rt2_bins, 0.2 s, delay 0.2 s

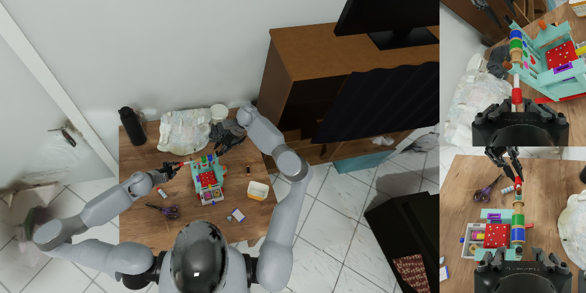R 577 -20 258, -16 47 -87, 95 30 -1, 46. L 516 170 220, 66 -43 -61, -74 -23 -63, 19. Camera -81 -37 1403, 52 0 -86, 3 -100 2

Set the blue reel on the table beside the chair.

0 124 136 121 127 128 129 139 128 128 128 128 128 128 255
